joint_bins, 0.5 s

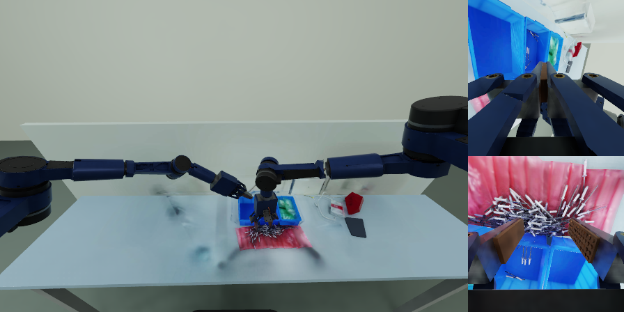R joints -4 74 -75 -88 -73 65, 446 -127 50, -1 -3 -100, -14 99 -3, 57. L joints 11 66 -66 39 -28 152, 518 -65 161, 12 -77 -63, 10 -62 78, 0. Torso joints 30. Base. Camera 18 1 696, 84 0 -54, 0 -100 0

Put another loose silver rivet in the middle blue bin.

126 131 132 126 128 134 190 128 128 128 128 128 128 0 128 128 128 128
